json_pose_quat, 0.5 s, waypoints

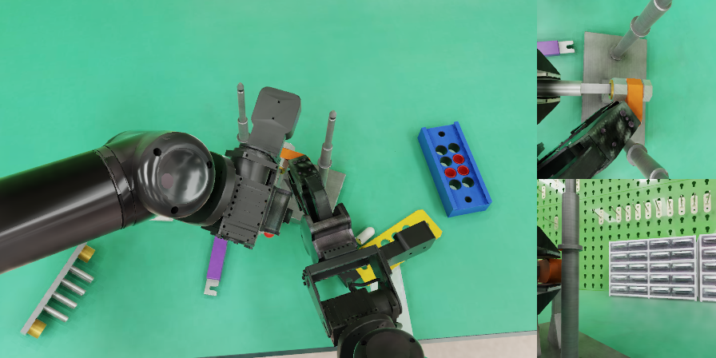R 551 -11 100, 96 28 0, 0 0 -100, 24. L 494 44 99, 35 -11 -93, -37 -93 -2, 15. Camera 150 52 831, 47 -2 -88, -5 -100 0
{"right": {"position": [0.551, -0.011, 0.100], "rotation": [0.567, -0.567, 0.422, -0.424], "gripper": 0.024}, "left": {"position": [0.494, 0.044, 0.099], "rotation": [0.023, 0.964, -0.187, 0.186], "gripper": 0.015}}

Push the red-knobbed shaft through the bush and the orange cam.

{"right": {"position": [0.552, -0.011, 0.100], "rotation": [0.567, -0.567, 0.421, -0.424], "gripper": 0.000}, "left": {"position": [0.497, 0.043, 0.099], "rotation": [-0.007, 0.963, -0.195, 0.188], "gripper": 0.000}}
